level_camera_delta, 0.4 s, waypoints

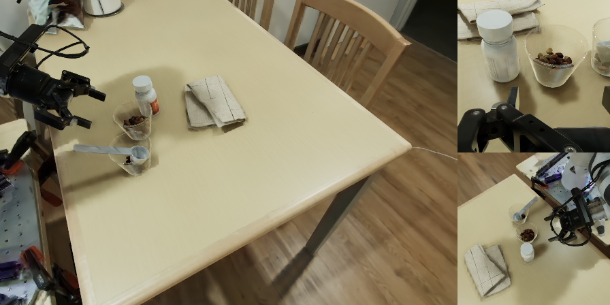R -304 431 466, 87 50 -5, -6 -1 -100, 88. Camera 495, 0 78 62, 100 0 0

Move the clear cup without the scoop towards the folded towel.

R557538491500488500500
